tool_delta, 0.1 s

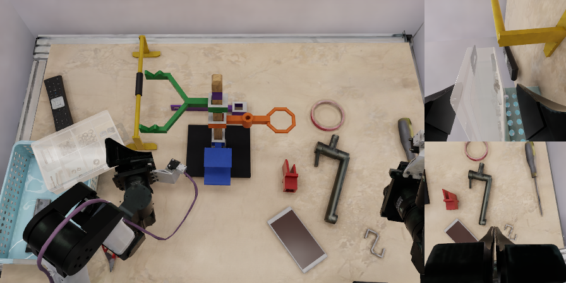R 325 725 213, 11 67 73, 99 0 -15, 0. L -246 882 359, -23 10 97, -1 99 -11, 78. Camera 983, -2 92 40, 100 2 0

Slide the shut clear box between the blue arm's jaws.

R500500500 L506491503504501498499
